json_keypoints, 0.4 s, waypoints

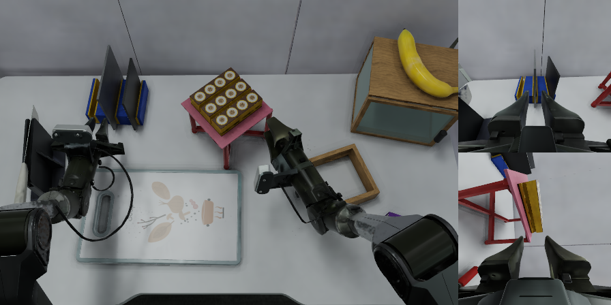R 436 -66 167, 89 44 -12, 17 -7 98, 37. L 468 319 124, 95 -3 -31, -4 -100 -1, 22. Camera 5 4 999, 41 2 -91, 2 -100 -2
{"right": {"points": [329.8, -118.6, 182.0, 431.6, -63.8, 138.9, 441.4, -67.7, 195.2]}, "left": {"points": [353.7, 322.8, 160.8, 467.1, 297.8, 123.8, 468.7, 340.2, 124.2]}}

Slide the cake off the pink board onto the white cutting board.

{"right": {"points": [303.3, -99.9, 163.6, 403.1, -37.2, 127.4, 406.2, -35.1, 184.0]}, "left": {"points": [353.8, 322.8, 160.9, 467.2, 297.5, 123.8, 468.7, 340.6, 124.2]}}
